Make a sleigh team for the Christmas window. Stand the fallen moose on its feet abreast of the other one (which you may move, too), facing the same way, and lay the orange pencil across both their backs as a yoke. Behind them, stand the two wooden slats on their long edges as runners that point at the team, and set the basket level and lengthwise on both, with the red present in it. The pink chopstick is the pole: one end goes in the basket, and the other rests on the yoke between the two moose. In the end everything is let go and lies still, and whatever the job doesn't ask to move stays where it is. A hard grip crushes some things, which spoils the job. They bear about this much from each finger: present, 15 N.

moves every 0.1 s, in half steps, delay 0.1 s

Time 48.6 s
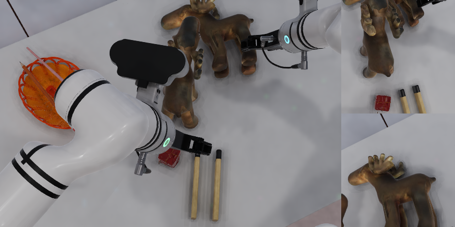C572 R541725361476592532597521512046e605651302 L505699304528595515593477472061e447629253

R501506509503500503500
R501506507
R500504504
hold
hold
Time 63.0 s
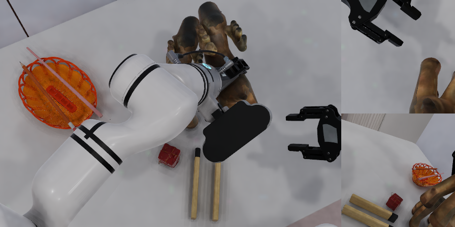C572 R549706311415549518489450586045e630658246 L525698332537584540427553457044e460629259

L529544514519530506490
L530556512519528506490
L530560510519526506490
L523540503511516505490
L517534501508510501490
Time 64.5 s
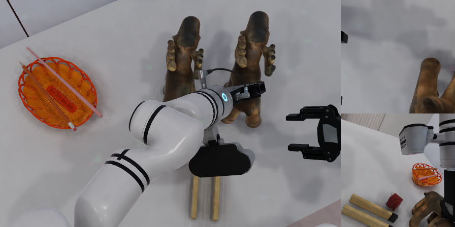C572 R549706311415549518489450586045e630658246 L536722337546575547414550505044e469643256

L505512498
L504506500
hold
hold
hold
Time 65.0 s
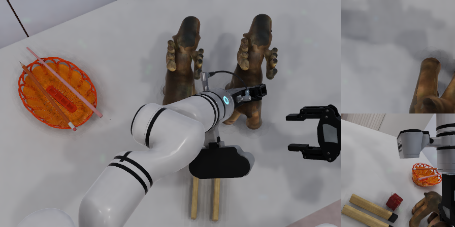C572 R549706311415549518489450586045e630658246 L537723337547575546413550506044e471644255

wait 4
L501510503496500498490
L501518503494498498490
L506520496494498498490
L507516494
L503514497
L503514499
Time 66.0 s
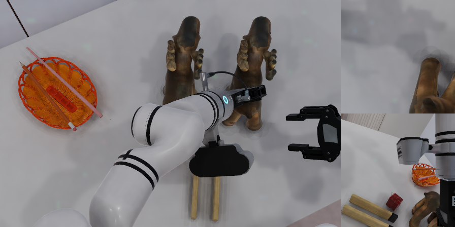C572 R549706311415549518489450586045e630658246 L537727338547576545414551505044e475645255

L503512499498498499490
L503512499
L503510499
L501506498498500499518
L502504496498502499518e500492504
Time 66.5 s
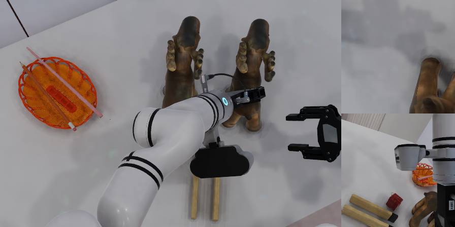C572 R549706311415549518489450586045e630658246 L537730338547576545414551504046e477646255

L502502496500500500515
hold
L495500502
L494502500
L499502497
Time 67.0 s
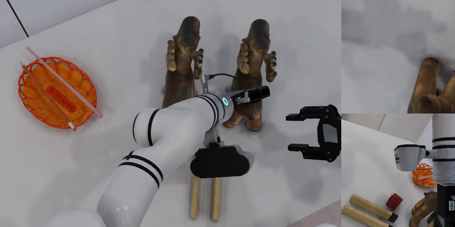C572 R549706311415549518489450586045e630658246 L537730338547576545414551504061e477645256

hold
hold
hold
hold
hold
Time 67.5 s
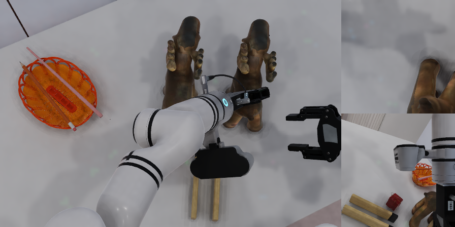C572 R549706311415549518489450586045e630658246 L537730337547576545414551504061e476645256

L489482489
L478466480
L447450476501496503500
L429440473500490504500
L420452480501488507500
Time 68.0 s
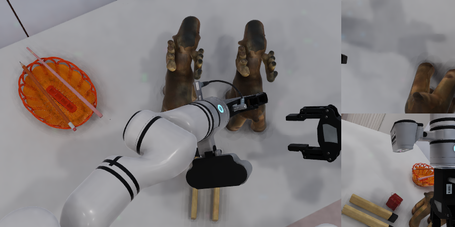C572 R549706311415549518489450586045e630658246 L534722331547576544415553500061e463641255

L417468487501482509500
L423474483499480508500
L452484491501490507500
L445494497500490506482
L437496491498484504482
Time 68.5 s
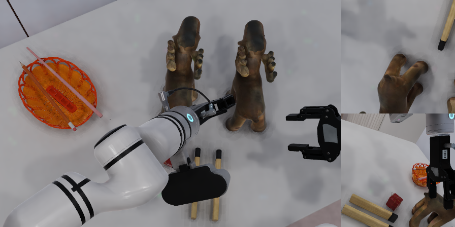C572 R549706311415549518489450586045e630658246 L517715326537579549413548488058e448633252

L421494491498480504490
L448496494498488504500
L449502498498488504491
L439504496499484502491
L422508496498482504494
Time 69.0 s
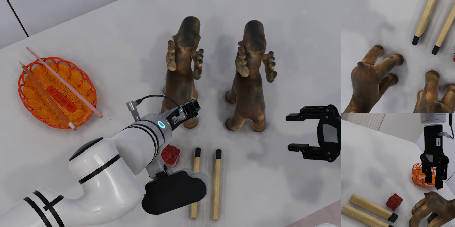C572 R549706311415549518489450586045e630658246 L503715324528581552415546475038e441632247

L449504498499488502500
L450506501499488502492e485514479
L439512501499486502492e483518473
L424520497498482504495
L451510499499488502500
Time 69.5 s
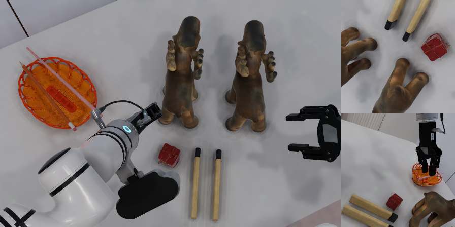C572 R549706311415549518489450586045e630658246 L487717324520582554418544464028e435635241

L452510502501490503500
L440514504502486501500
L424520501501482503500
L452512502500488500500
L454514503500490500500
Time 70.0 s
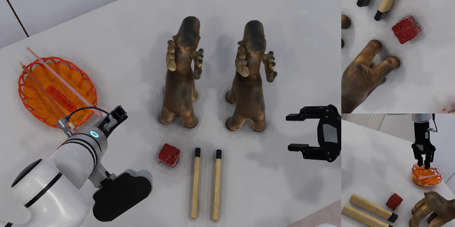C572 R549706311415549518489450586045e630658246 L472721323512582556422543454027e432636236

L441518506502486501500
L427524505501484503500
L455514503502490501500
L455514503504490502500e499522480
L444518505504486502500e500526478
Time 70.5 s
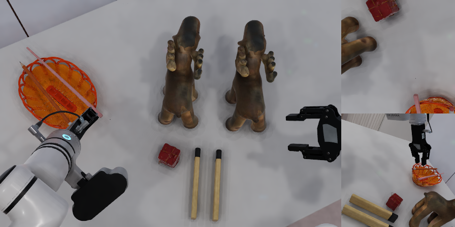C572 R549706311415549518489450586045e630658246 L458725325505581559427543447027e431639232

L433530500502482501500
L460518503503490499500
L464516503504490500500
L462516504504488500500
L459518500504490502500
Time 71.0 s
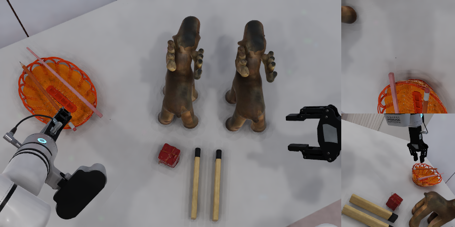C572 R549706311415549518489450586045e630658246 L444731325496579561434544439027e431643228

L470512505504492500500
L477512503503492499500
L488506502
L490506503502496501500
L488506504
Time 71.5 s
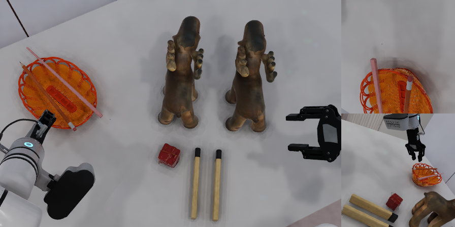C572 R549706311415549518489450586045e630658246 L438733326493578563438546436027e431646227

L489506500502498501500
L491504501503496499500
L488506502
L490506503502496501500
L493504501
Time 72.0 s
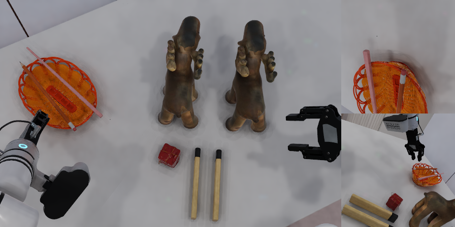C572 R549706311415549518489450586045e630658246 L435734326491577564440546435027e432647226

hold
hold
hold
hold
L497514512
L497526523
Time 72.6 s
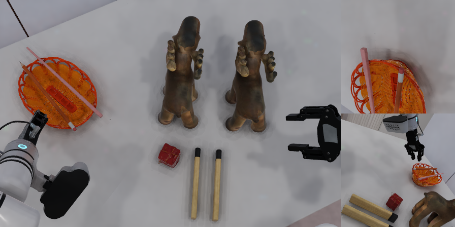C572 R549706311415549518489450586045e630658246 L434736326490577564440546435027e433648227

L503532529
L506532533
L507522525
L510510517
L507504509501500498494
